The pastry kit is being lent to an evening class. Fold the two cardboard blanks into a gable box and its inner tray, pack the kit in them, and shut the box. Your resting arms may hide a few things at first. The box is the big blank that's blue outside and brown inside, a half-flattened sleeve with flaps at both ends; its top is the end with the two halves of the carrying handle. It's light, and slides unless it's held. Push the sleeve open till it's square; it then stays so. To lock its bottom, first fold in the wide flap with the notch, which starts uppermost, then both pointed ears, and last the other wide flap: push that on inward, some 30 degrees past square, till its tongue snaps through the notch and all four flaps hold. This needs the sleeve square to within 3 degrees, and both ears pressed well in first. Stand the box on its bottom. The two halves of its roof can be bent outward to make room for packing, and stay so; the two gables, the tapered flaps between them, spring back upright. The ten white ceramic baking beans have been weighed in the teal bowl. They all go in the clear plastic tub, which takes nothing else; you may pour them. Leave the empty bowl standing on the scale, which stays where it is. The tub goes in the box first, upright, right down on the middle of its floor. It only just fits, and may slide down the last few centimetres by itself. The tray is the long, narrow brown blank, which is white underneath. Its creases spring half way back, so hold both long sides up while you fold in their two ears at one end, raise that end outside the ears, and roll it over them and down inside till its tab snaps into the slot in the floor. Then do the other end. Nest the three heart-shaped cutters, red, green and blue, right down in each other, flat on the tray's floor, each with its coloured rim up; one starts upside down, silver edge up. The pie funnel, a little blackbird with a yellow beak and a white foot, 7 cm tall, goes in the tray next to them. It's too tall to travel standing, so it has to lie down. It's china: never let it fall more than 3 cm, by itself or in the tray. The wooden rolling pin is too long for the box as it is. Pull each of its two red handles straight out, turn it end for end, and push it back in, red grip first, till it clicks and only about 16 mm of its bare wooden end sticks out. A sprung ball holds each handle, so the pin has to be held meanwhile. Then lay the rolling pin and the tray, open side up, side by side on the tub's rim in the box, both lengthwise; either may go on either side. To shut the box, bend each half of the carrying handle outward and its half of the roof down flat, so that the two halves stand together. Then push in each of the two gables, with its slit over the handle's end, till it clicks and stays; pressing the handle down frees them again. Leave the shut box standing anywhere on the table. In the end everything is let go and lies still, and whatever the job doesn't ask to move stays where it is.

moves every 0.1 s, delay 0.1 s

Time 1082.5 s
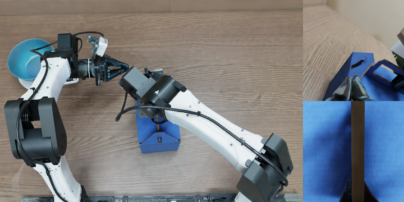C569 R499686319497596529599500513006 L479676347599513511516449416000

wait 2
R500499501 L488499494504495505514
R500498503501500500495 L476497488507490509510
R499496504502500500514 L468496481508487513516
R499494506504500501509 L469490479509486516508
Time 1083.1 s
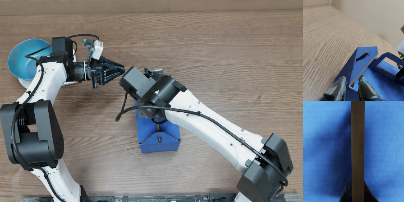C569 R499686319497596529599500513007 L473677345597516518523453415013

R498491510506500501515 L471492481511487517515
R499492510505500500508 L471497481510487518511
R499493509504499498507 L470500482509486518515
R499491508503499498500 L470501482510487518511
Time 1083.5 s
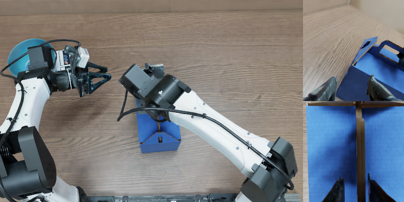C569 R498680322494593537599502512023 L462673340590527534541467415032

R500480502499499498500 L473500483510488517515
R501472495494499497500 L476501485510489516510
R499471494492499497500 L479502486508491514505
R504480495491500497500 L480502487508491514511
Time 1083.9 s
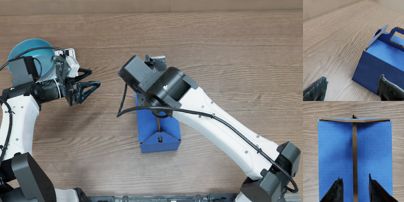C569 R499667322493592540599502512025 L453672336581535548556483419049

R511492494488500496500 L480502488508491514511
R513500495487500496500 L482501489507492513505
R520508499489499497512 L489502492505495510500
R527517501491498497512 L495503494503497506500
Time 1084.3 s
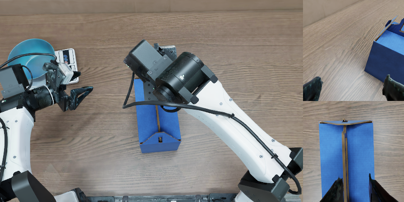C569 R504656320494593537599503510028 L446671333572540557563495423060

R538522499491498496505 L499505495501498504500
R527517496492497497500 L500503495501498503500
R527515496493496498508 L500502495501499503500
R530519497492496498508 L501501495501499503500
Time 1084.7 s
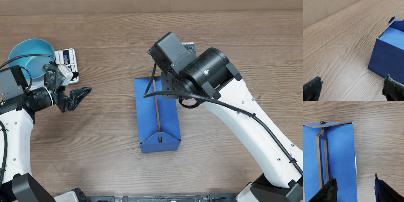C569 R515655322495593536600502508038 L445672333570541558564498423060

R537522498491496497500 L500501496
R538520498492496497508 L500501498
R536519498492495498508
R532519498492495498500
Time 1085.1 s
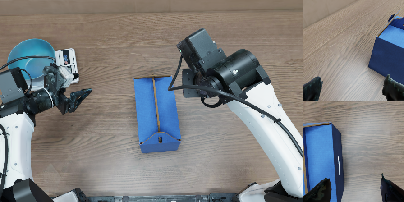C569 R528656323496593536600502507049 L445672332569542559565500424060

R521520497491495498500
R515520497491494499509
R513521498491494499509
R513520499491495500500
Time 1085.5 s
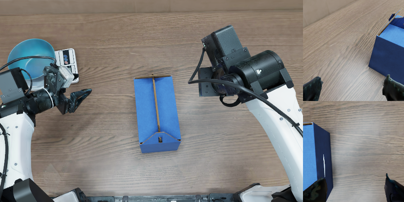C569 R538655324497593536600500508057 L445672332569542559565500424060

R510519498492495500500
R507520498492496500500
R505520497492496500500
R505520498492496500500
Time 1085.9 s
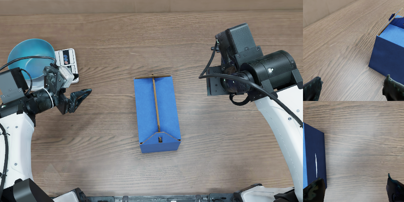C569 R543656324497593536600500509059 L445672332569542559565500424060

R505519498491497501500
R505519498491497501500
R502519497492497501500
R499519497492497501500
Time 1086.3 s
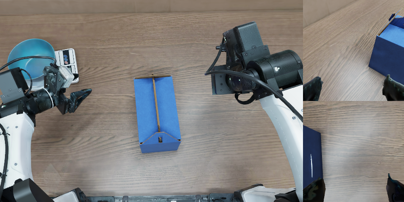C569 R545656325497593535600500510059 L445672332569542559565500424060

R497519496492497501500
R497519497492498501500
R497519497492498501500
R497519497492498501500
